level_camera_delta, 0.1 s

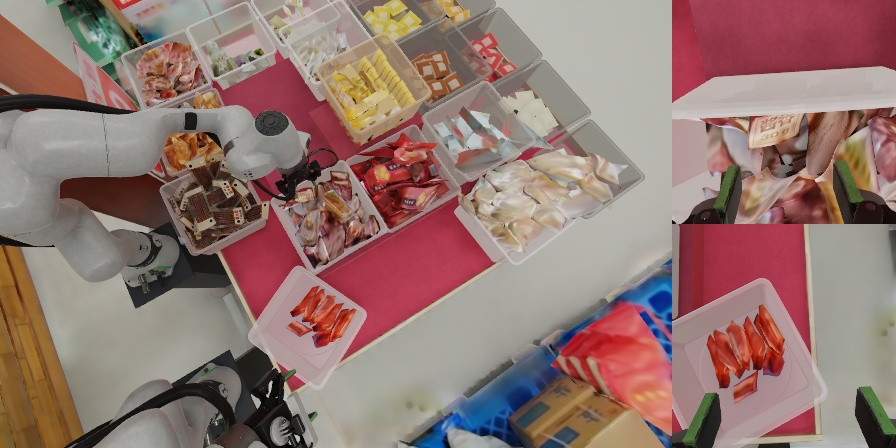R -82 684 -224, 44 87 23, 51 -2 -86, 91. L -118 886 314, 8 99 -8, 86 -3 51, 67. Camera 1072, -2 98 21, 100 2 0

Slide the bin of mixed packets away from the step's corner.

L532529524502498504501
